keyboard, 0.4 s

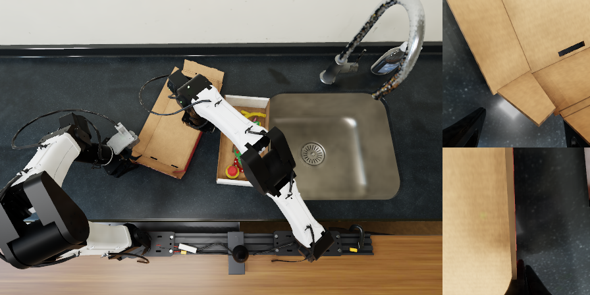R -68 751 278, -1 100 1, 93 1 -36, 2. L -309 756 167, 34 94 8, 63 -16 -76, 66. Camera 780, -1 96 26, 100 1 0

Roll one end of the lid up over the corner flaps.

R> a1 r2 w1 j1 x2 L> a1 r1 w1
